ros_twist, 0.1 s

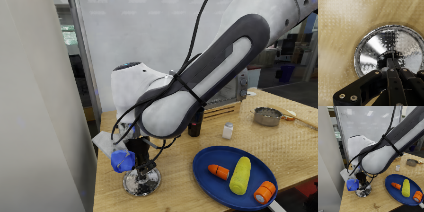R 604 336 22, -1 0 -100, 100 0 -1, 3. Camera 291 528 422, 68 -61 -41, -68 -73 -4

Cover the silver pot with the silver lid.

twist: {linear: {x: -0.004, y: 0.000, z: 0.000}, angular: {x: 0.00, y: 0.00, z: 0.00}}
gripper: {position: 0.000}
